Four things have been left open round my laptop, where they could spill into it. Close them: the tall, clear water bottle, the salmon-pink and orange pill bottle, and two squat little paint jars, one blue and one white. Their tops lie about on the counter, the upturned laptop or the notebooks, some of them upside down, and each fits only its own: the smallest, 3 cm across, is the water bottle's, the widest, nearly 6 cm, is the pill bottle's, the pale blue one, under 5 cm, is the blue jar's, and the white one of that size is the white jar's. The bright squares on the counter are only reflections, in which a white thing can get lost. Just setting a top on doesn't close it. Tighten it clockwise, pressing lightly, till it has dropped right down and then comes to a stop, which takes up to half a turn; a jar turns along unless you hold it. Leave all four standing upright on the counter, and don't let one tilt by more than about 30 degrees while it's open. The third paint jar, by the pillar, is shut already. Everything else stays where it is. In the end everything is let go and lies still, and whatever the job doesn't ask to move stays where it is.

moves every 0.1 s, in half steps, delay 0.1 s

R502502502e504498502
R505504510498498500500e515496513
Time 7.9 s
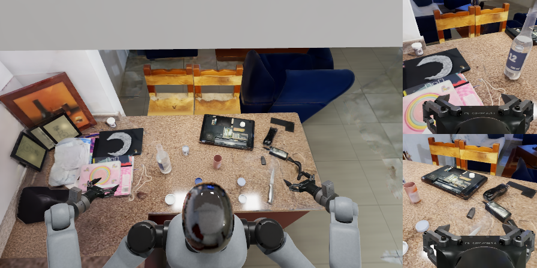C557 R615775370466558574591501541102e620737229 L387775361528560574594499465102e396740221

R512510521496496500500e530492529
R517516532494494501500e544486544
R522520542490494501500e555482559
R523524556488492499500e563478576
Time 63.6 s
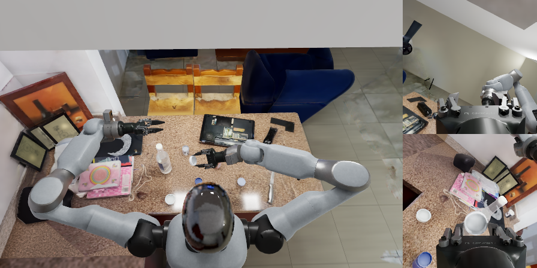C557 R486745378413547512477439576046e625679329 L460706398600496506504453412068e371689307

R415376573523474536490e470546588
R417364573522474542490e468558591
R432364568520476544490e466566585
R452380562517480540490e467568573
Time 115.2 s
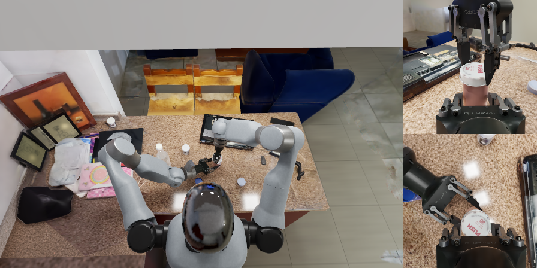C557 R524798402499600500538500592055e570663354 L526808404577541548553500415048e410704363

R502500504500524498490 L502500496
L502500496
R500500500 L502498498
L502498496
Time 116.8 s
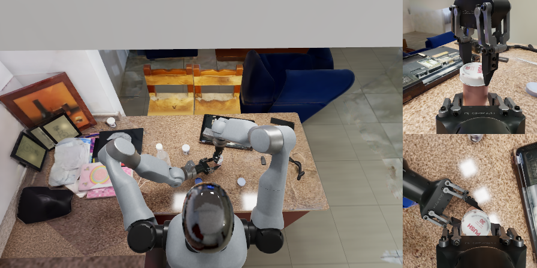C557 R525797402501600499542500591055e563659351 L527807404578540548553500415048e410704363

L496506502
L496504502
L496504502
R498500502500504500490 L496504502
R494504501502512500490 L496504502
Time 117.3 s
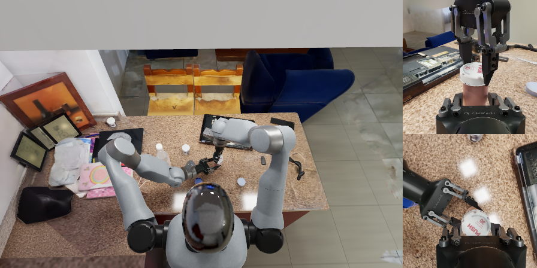C557 R525797402501600499544500590055e563659351 L527807404578540548552500415048e411704363

R494506503502516502490 L496504502
R496504502500508502490 L500500500
L502498500
hold
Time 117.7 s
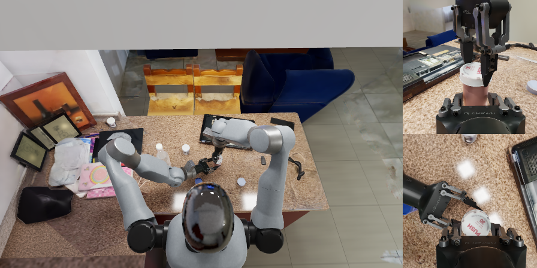C557 R524798402500600500549500587055e562659351 L526808404578541548553500415048e411704363

hold
hold
R498500502500502500521 L502498498500500500531
R498500502500502500521 L502498498500500500531
R500502502500500500519 L502498500500500500528
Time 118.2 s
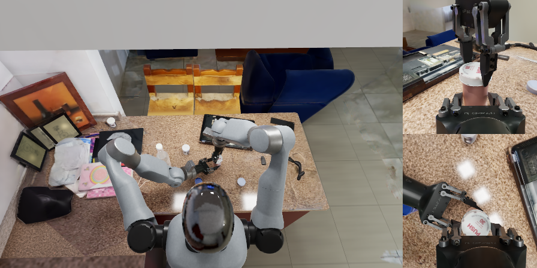C557 R524797402500600500550500587069e562659351 L526808403578542548552499415068e411704363

R502502498500500500506 L500496504500500500510
L500496504
L500494504
L500496504
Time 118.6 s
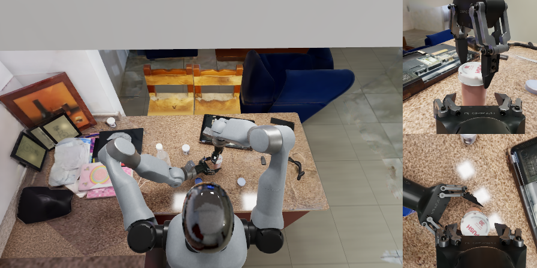C557 R524798402500600500549500587075e562659351 L526808403578542547552499415078e410704363

hold
R508476479500500500506 L481476490
R514452459500500500506 L464452479
R514438451500500500505 L455442468
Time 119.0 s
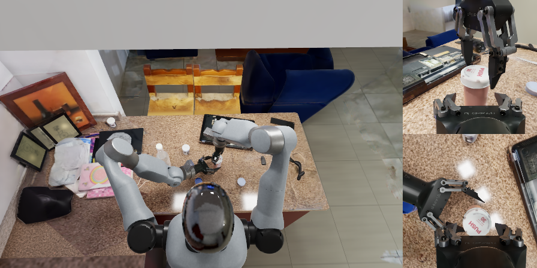C557 R525793399500600500550500587079e564656347 L522803403577541548553500415078e406701359

R515440449 L457444462e433466442
R513464469500458500500 L476468474e453488462
R507488489500414500500 L495490488
R497502494498402502500 L503500494
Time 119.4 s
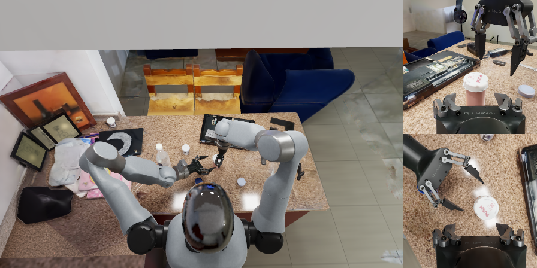C557 R528785393501600501520499598081e567650339 L517796399577542548553500415078e398696352

R495504493498400502500
R496502496498400502500
R499502494498402500500e554526523
R500502496498402500500e568534528
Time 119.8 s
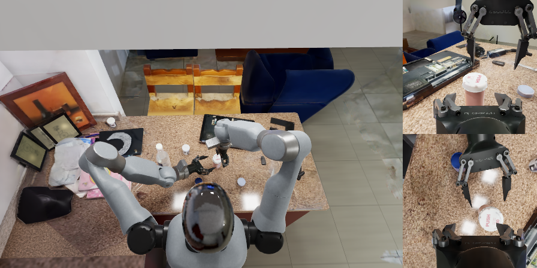C557 R528785393501600501448500586081e571652341 L517796399577541548553500415078e398696352

R491502493496400504500
R494502495498400502500
R498500498500400502500e545528516
R498502496498444502500e539524516
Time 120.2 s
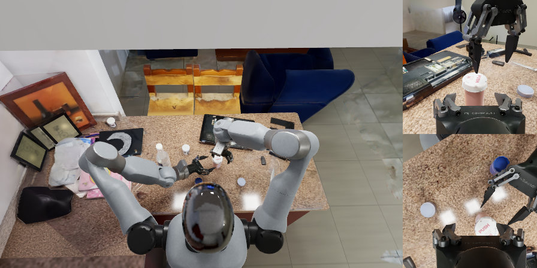C557 R528785393501600500404500528081e580656345 L517796398578541548553500415078e397696352

R495504493498486502500 Le492508497
Le492508497
hold
hold
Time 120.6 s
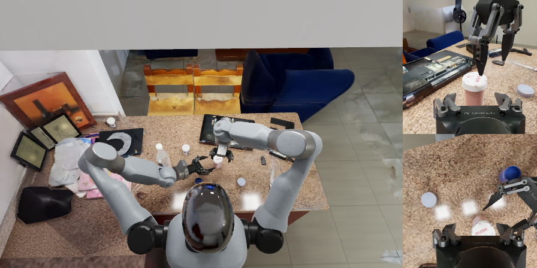C557 R527786392499600499402500522081e583659346 L517796398577542548553499415078e396696351

hold
L487498489500502496500e487500489
L456490458497506488500e457496460
L421482421492508477500e428494425
L417466394489508469500e418498406
